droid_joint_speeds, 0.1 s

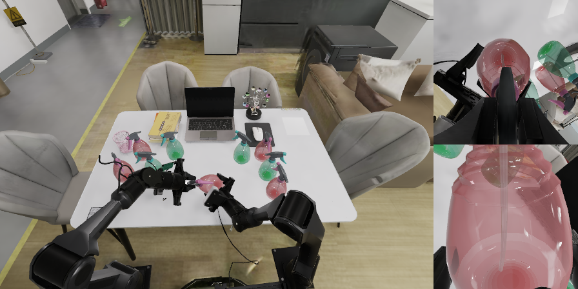R joints 52 105 -34 30 -57 -50, 319 -8 100, 84 45 -30, 53 -56 64, 83. L joints -24 82 -59 -36 44 -82, 280 74 197, 35 -58 -73, 87 -8 48, 14. Camera -115 0 864, 66 -3 -75, -5 -100 0

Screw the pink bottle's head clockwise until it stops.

[-0.05, 0.01, 0.03, -0.13, -0.01, 0.00, 0.26, 0.01, 0.01, 0.00, 0.01, -0.01, 0.19, 1.00]
